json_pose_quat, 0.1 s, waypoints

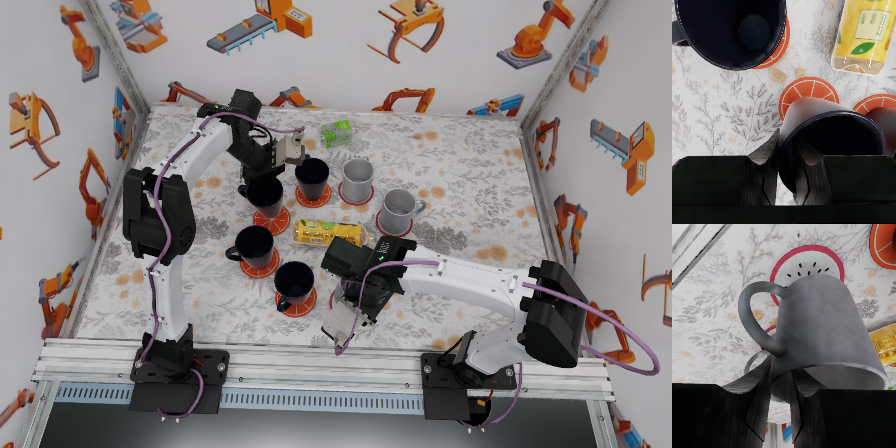R 137 -94 110, 3 9 -100, 60 80 9, 12. L 414 146 113, 5 -51 -86, -100 -7 -1, 11. Camera -168 -2 953, 49 -2 -87, 2 -100 3
{"right": {"position": [0.137, -0.094, 0.110], "rotation": [0.002, -0.316, -0.948, -0.048], "gripper": 0.012}, "left": {"position": [0.414, 0.146, 0.113], "rotation": [0.177, 0.704, -0.658, 0.199], "gripper": 0.011}}

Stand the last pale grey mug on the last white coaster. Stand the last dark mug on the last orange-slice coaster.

{"right": {"position": [0.141, -0.086, 0.116], "rotation": [-0.007, -0.309, -0.948, -0.075], "gripper": 0.000}, "left": {"position": [0.413, 0.146, 0.123], "rotation": [0.174, 0.701, -0.661, 0.203], "gripper": 0.000}}
